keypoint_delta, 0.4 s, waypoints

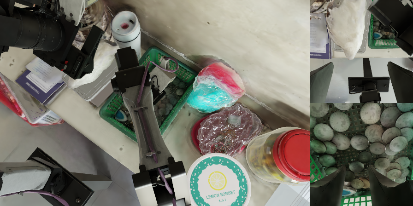R -49 775 230, 18 97 17, 70 -1 -71, 37. L -173 475 253, 29 87 39, 82 -1 -58, 87. Camera 795, -1 95 30, 100 1 0

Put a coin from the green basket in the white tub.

R500507500502500498496500505 L500500500
